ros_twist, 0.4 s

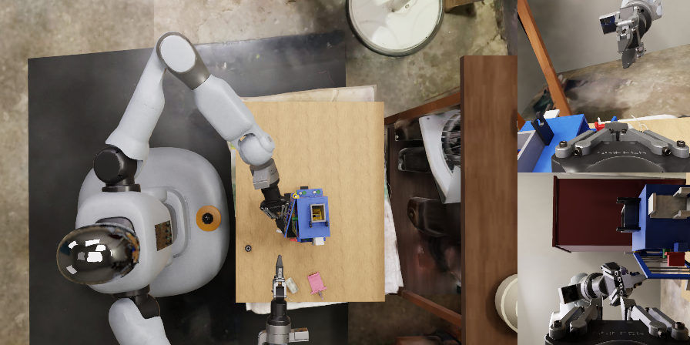R 417 -122 326, 14 99 0, 0 0 -100, 22. L 442 -49 269, 19 -88 -43, -96 -8 -25, 0. Camera 343 132 1992, 2 1 -100, 99 -12 2

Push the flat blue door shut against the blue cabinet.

right_twist: {linear: {x: 0.000, y: 0.001, z: 0.001}, angular: {x: 0.00, y: 0.00, z: 0.00}}
right_gripper: {position: 0.021}
left_twist: {linear: {x: 0.047, y: -0.015, z: -0.001}, angular: {x: 0.00, y: 0.01, z: 0.24}}
left_gripper: {position: 0.000}
